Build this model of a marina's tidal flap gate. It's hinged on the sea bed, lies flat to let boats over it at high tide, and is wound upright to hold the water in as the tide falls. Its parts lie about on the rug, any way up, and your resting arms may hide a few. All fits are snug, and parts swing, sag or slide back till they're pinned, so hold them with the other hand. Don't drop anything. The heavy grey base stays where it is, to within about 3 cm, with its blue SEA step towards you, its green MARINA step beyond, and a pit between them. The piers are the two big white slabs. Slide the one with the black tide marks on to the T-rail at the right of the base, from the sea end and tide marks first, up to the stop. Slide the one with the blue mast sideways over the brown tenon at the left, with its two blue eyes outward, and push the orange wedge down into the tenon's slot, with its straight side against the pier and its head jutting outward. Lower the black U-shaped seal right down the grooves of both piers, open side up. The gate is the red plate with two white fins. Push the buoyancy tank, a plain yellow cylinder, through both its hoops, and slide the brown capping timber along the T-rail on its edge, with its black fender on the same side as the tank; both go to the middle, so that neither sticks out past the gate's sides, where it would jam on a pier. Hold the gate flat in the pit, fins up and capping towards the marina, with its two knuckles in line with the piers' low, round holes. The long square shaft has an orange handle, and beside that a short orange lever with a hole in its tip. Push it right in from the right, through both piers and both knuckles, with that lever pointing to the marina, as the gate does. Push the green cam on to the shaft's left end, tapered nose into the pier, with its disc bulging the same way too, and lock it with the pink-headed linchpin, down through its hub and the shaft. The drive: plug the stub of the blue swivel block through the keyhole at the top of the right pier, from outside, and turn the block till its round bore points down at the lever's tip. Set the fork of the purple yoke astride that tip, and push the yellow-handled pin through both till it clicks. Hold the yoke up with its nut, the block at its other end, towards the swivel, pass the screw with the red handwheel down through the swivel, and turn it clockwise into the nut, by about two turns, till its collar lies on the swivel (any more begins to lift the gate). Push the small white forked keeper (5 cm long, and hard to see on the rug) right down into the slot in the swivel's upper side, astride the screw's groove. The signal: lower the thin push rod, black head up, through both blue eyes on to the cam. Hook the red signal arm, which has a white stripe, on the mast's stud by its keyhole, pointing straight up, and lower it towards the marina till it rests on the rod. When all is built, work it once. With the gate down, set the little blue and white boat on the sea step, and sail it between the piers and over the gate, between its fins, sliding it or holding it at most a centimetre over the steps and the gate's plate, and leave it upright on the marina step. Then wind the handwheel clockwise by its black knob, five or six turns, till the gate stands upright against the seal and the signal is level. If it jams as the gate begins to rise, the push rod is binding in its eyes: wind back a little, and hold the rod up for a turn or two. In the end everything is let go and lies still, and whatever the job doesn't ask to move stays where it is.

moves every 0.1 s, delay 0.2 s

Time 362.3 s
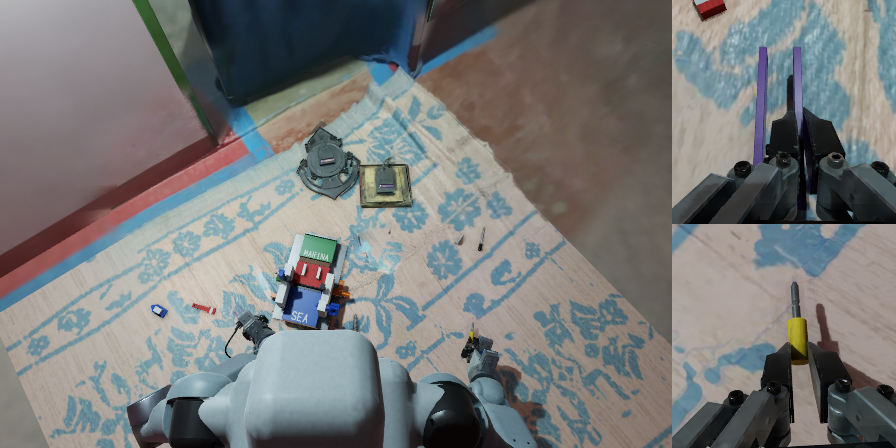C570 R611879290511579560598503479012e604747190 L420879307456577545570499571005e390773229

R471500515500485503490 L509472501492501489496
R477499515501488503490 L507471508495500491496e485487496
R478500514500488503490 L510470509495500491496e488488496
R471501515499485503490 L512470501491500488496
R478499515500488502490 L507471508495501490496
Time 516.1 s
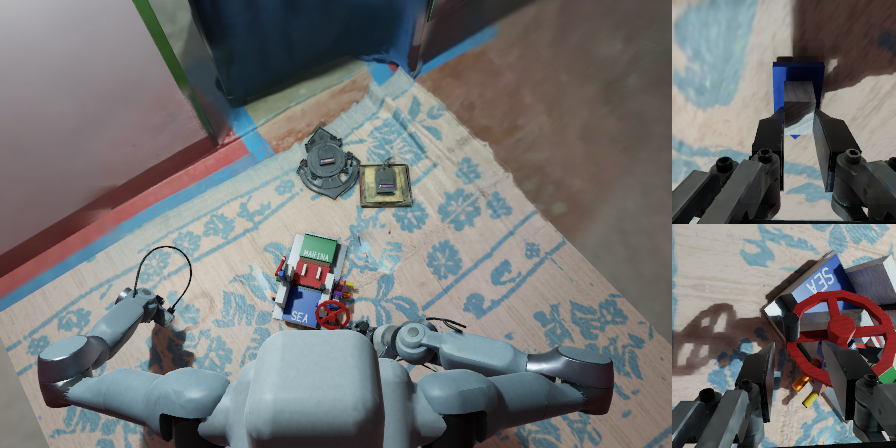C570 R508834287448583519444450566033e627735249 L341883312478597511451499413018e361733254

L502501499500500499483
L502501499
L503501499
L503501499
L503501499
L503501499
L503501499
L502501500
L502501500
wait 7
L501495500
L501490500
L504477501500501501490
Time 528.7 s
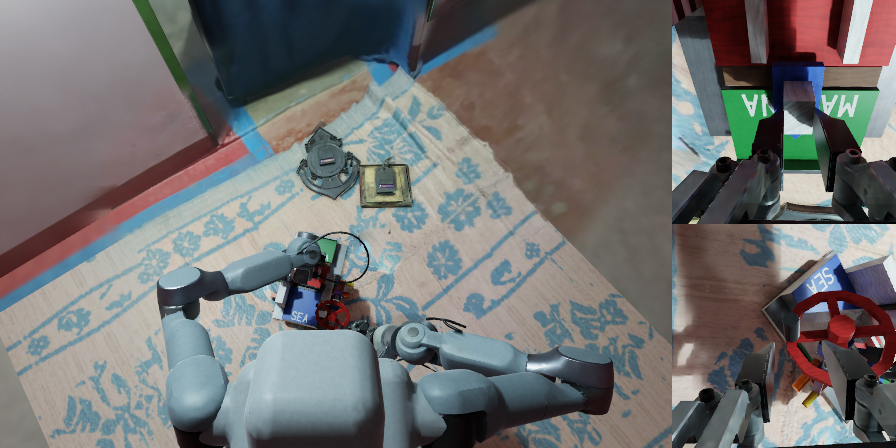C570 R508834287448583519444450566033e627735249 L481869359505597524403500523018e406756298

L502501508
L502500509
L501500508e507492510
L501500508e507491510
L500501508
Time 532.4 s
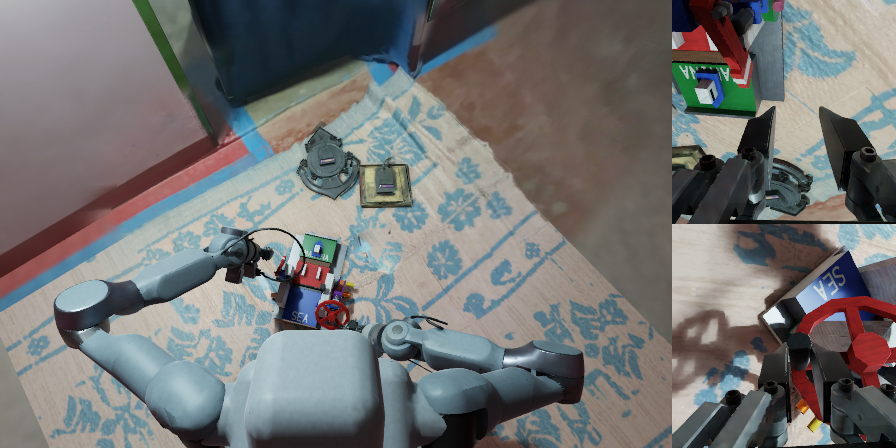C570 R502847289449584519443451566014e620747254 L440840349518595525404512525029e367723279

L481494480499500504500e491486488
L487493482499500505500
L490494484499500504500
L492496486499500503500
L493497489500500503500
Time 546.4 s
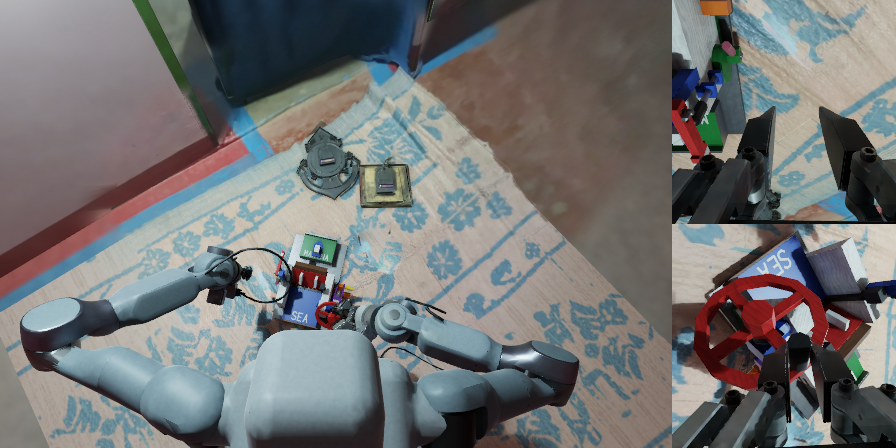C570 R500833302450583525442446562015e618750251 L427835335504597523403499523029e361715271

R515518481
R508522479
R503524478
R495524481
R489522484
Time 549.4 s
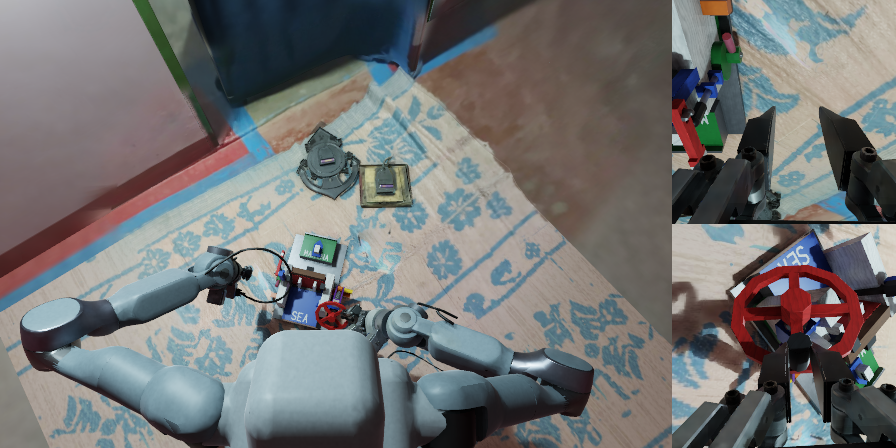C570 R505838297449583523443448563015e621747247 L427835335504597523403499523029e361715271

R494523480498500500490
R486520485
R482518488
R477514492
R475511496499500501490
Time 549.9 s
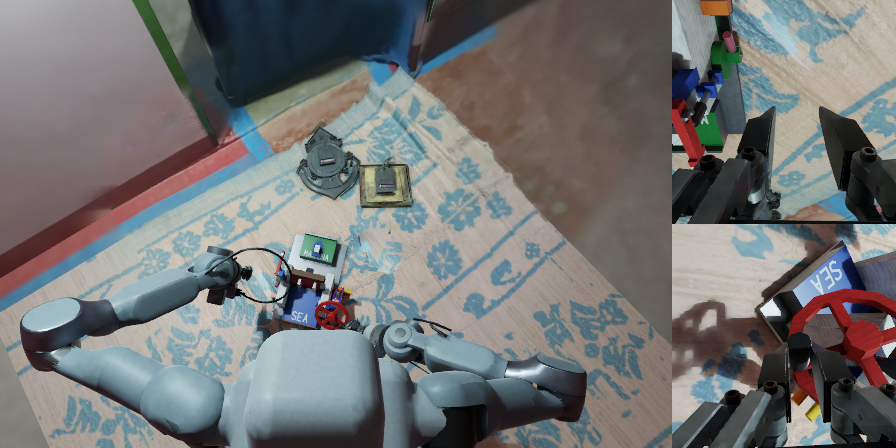C570 R500848289450584522443449564015e618753246 L427835335504597523403499523029e361715271

R473506502
R474502506
R477497510
R482495511e488511515
R487495510499500500490e491507514
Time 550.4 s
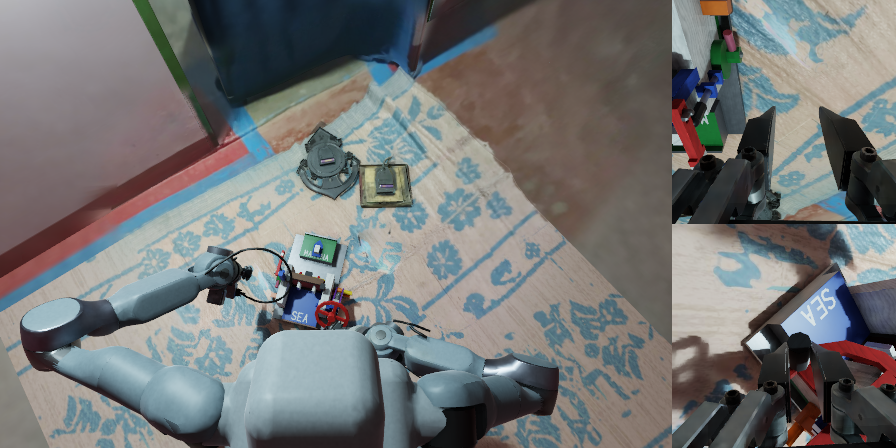C570 R488849290449583521443449565015e611761248 L427835335504597523403499523029e361715271

R493497506
R493492511
R492487516
R493489515
R497496507
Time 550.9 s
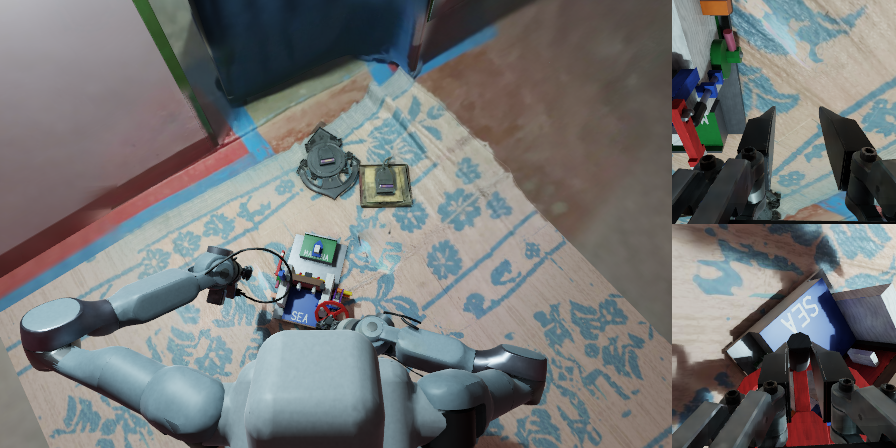C570 R483845296449584520443450566015e607764253 L427835335504597523403499523029e361715271

hold
hold
R500499502
R500496505
R500495507
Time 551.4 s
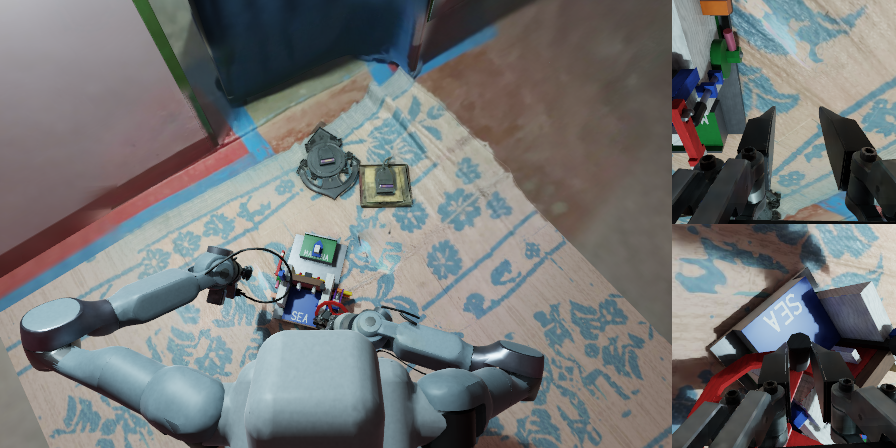C570 R483844296449584520443450565015e606765255 L427835335504597523403499523029e361715271

R500494508
R500495506
R501495506
R501494506
R502494507499500500490
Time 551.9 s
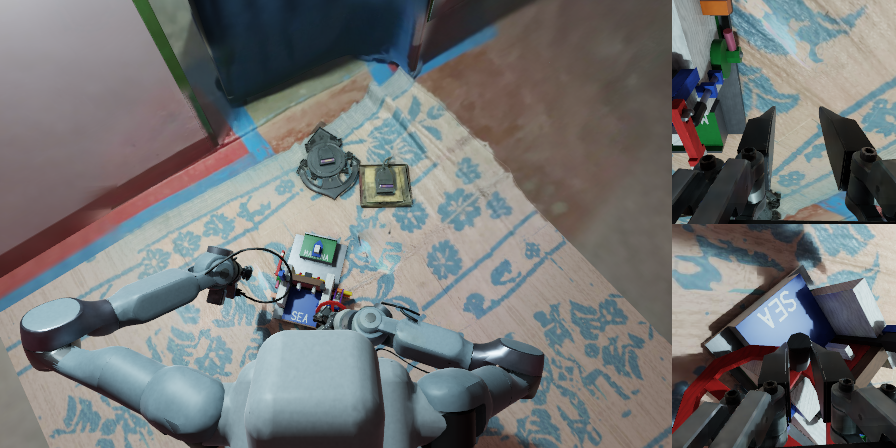C570 R483842299449584520443450566015e606764256 L427835335504597523403499523029e361715271

R502494507
R502496506
R503497504
R504496505
R504494506
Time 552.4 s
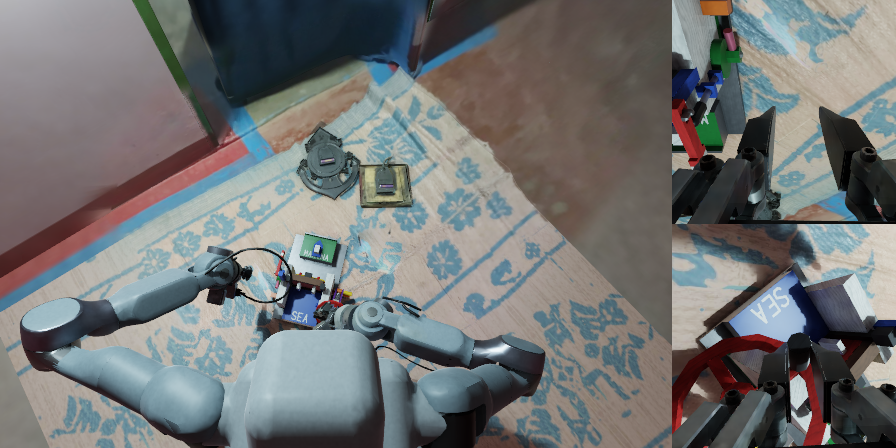C570 R483840301449584519443451566015e606764257 L427835335504597523403499523029e361715271

R504494506
R503496504
R504497504
R505496504
R505496505
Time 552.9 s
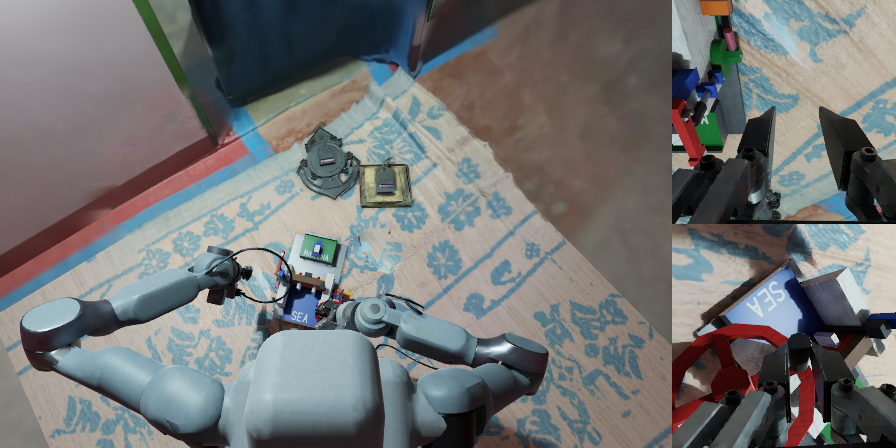C570 R485837303449584519443451566015e607762258 L427835335504597523403499523029e361715271

R505496505
R504497504
R505497504500500500490
R507497504
R508496504
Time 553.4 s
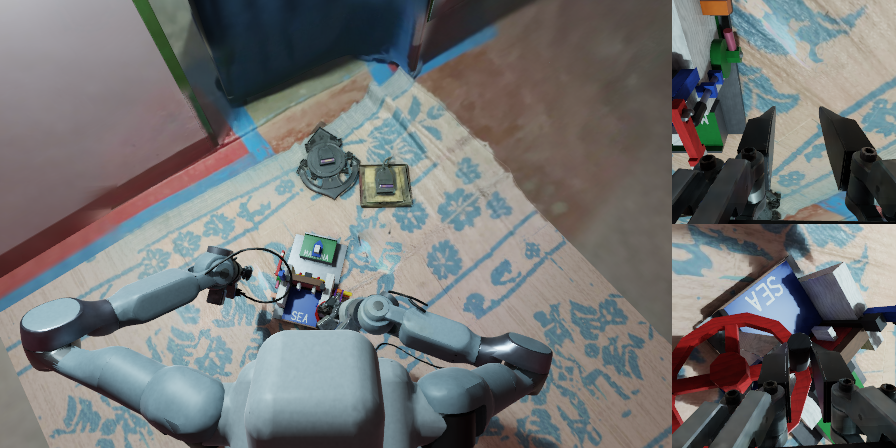C570 R487835304449584518443451566015e609760258 L427835335504597523403499523029e361715271

R507496504
R504497503
R505498503499500500490
R507498503
R508498503
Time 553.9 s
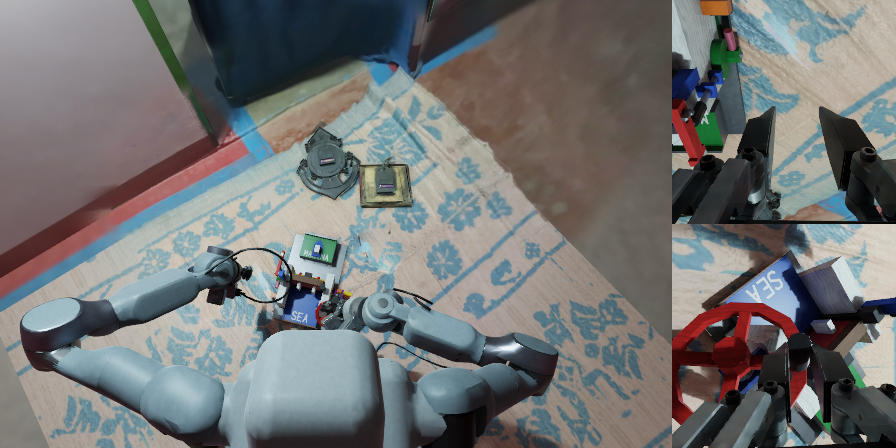C570 R489834305448584518444451567015e611759258 L427835335504597523403499523029e361715271

R508498502
R506498502
R506499501
R507499501
R508499501
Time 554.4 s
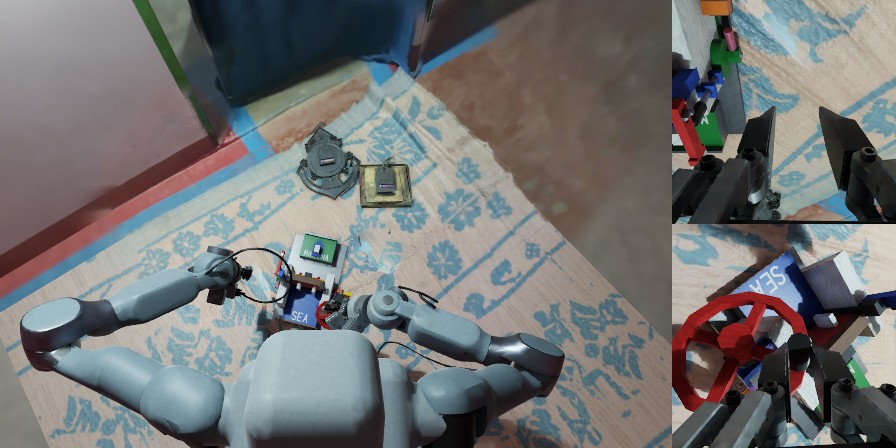C570 R492833306448584517443451567015e613756257 L427835335504597523403499523029e361715271

R509499501
R506499501
R506500500
R508500500499500500490
R509500499
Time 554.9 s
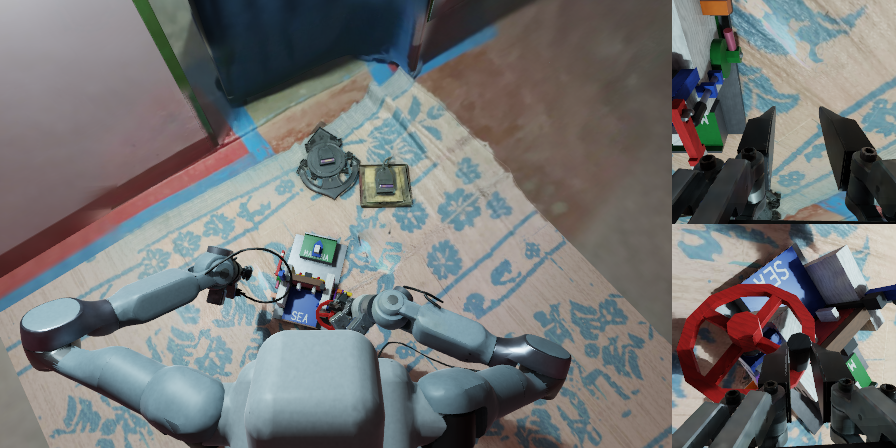C570 R495833306448584517443452567014e615754256 L427835335504597523403499523029e361715271

R500500500
R500500500
hold
hold
hold
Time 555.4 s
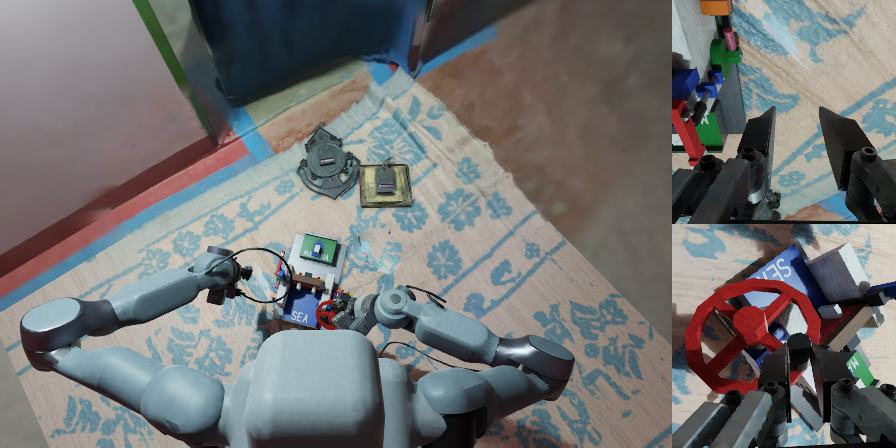C570 R496832305448584517443452567014e616753256 L427835335504597523403499523029e361715271

hold
R501500500500500500514
R500500500500500500512
R500500500500500500509
hold
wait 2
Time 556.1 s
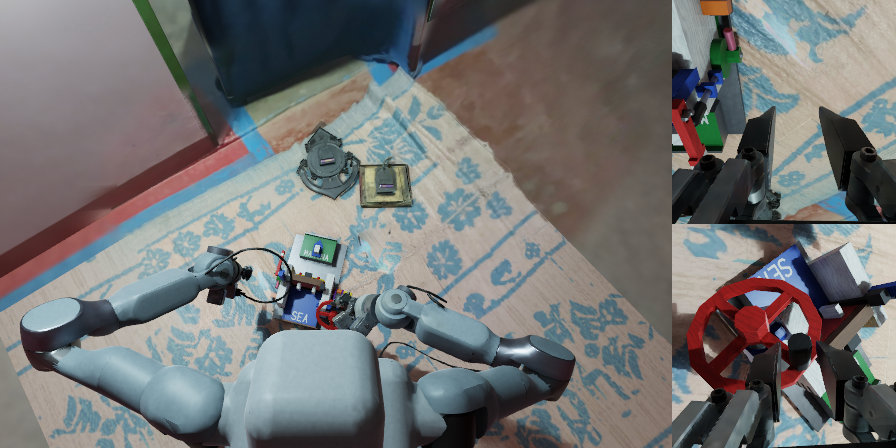C570 R497832305448584516443452567025e616752255 L427835335504597523403499523029e361715271

hold
R503496500
R505491499
R511482497
R515475495
R521474494
R523476492
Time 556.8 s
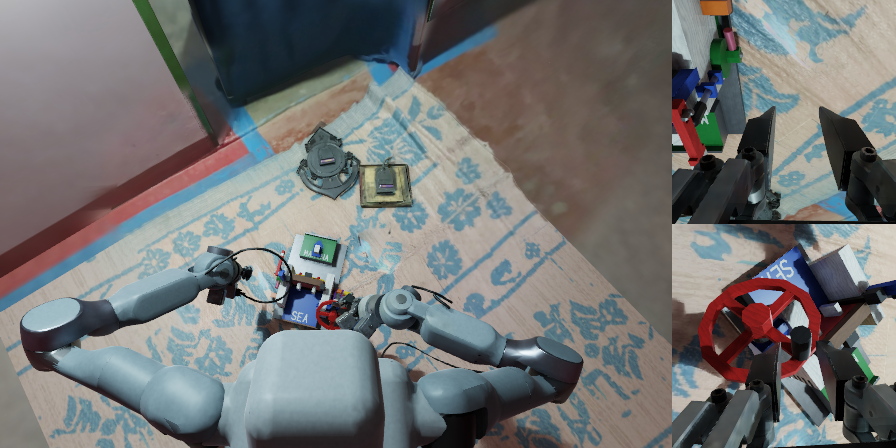C570 R501826304449584516443453567025e620746253 L427835335504597523403499523029e361715271

R528486490
R531494488
R531499488
R530500489
R532501488
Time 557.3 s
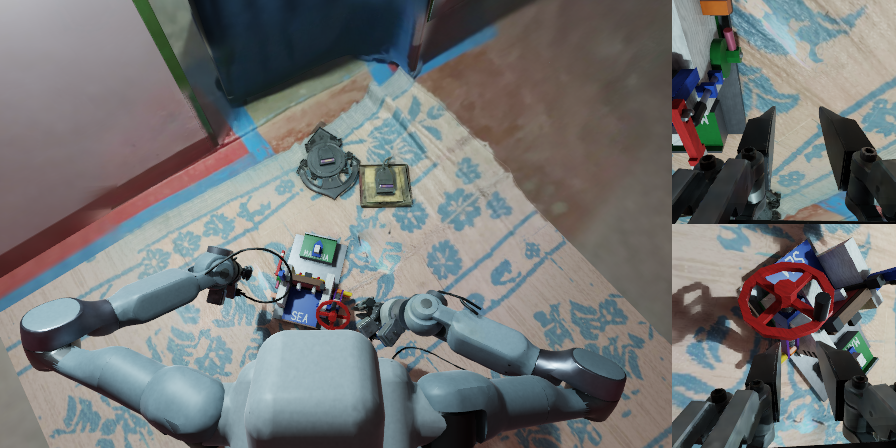C570 R516820299448584516443452567025e629728246 L427835335504597523403499523029e361715271

R535503487
R523502491
R523503490
R529502487
R537505485
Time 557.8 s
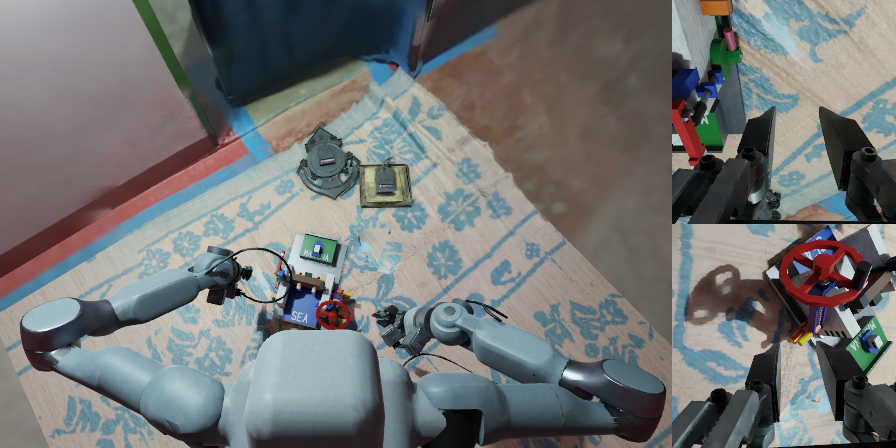C570 R531820293448583517443451566025e633708239 L427835335504597523403499523029e361715271

R525504490
R522504491
R521503491
R524505490
R519504492
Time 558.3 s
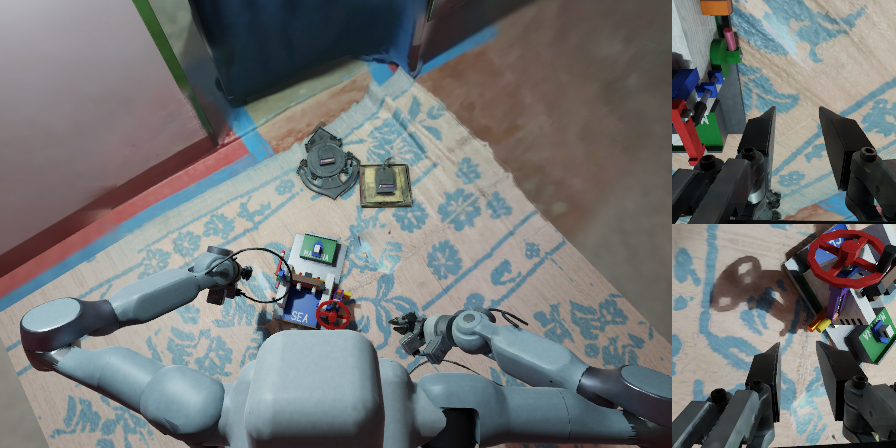C570 R542821289448584517443451567025e634696237 L427835335504597523403499523029e361715271

R515503494
R511502496
R509502496
R509503496
R509503496
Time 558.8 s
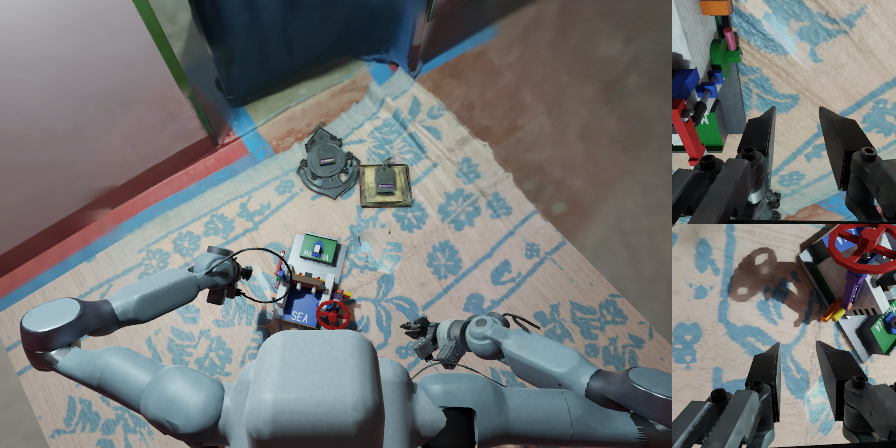C570 R548821287448584517443452567025e633690236 L427835335504597523403499523029e361715271

R509503497
R508502497
R507502497
R504502498
R502502499
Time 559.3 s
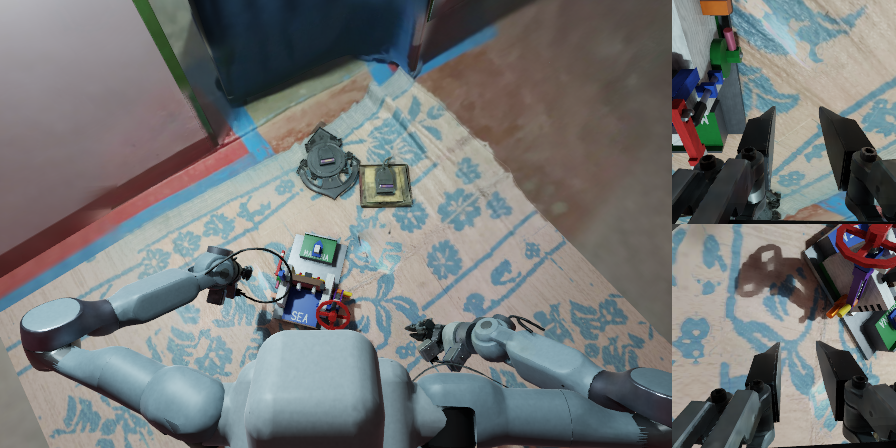C570 R552822285448584517443452567025e633688236 L427835335504597523403499523029e361715271

R501501499
hold
hold
hold
hold
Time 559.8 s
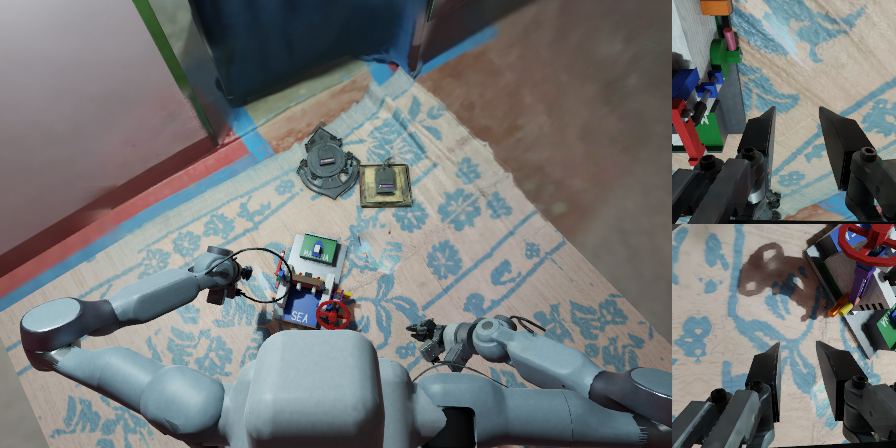C570 R552822285448584517443452567025e633687236 L427835335504597523403499523029e361715271

hold
hold
hold
hold
hold
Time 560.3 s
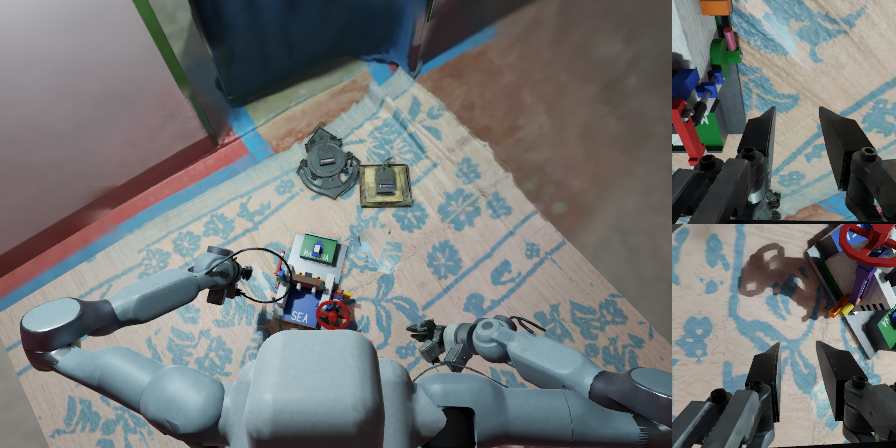C570 R552822285448584516443452567025e633687236 L427835335504597523403499523029e361715271

hold
hold
hold
hold
hold
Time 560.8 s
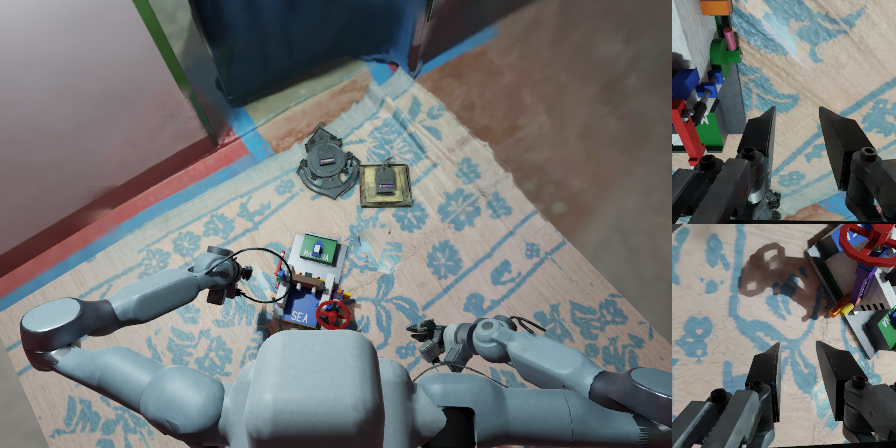C570 R552822285448584516443452567025e633687236 L427835335504597523403499523029e361715271

done
